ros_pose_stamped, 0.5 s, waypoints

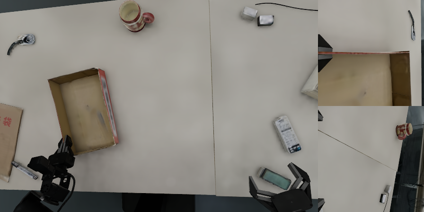R 251 -439 199, 75 29 -60, 37 -93 1, 107. L 284 300 48, 74 20 -64, 21 -98 -7, 4. Camera 447 -197 739, -3 13 -99, -2 -99 -13
right_pose: {position: {x: 0.2509, y: -0.4391, z: 0.1986}, orientation: {x: -0.877, y: -0.170, z: -0.443, w: 0.079}}
right_gripper: {position: 0.1066}
left_pose: {position: {x: 0.2844, y: 0.2996, z: 0.0481}, orientation: {x: -0.902, y: -0.080, z: -0.418, w: 0.076}}
left_gripper: {position: 0.0043}

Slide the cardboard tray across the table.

left_pose: {position: {x: 0.2860, y: 0.3005, z: 0.0693}, orientation: {x: -0.902, y: -0.079, z: -0.416, w: 0.077}}
left_gripper: {position: 0.0000}
